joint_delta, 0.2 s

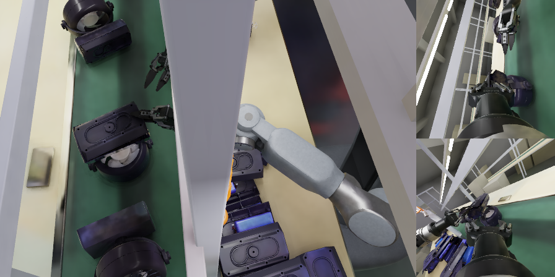R joints -19 46 -28 58 82 -24 -37, 688 -197 152, 58 75 -32, 48 -63 -61, 81. L joints 35 -81 14 -79 54 26 16, 726 -74 206, 92 -34 -20, -25 -11 -96, 13. Camera 593 441 992, -5 -47 -88, -99 11 0

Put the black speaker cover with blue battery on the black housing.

R500500500500500500500501 L472498475485457518596510
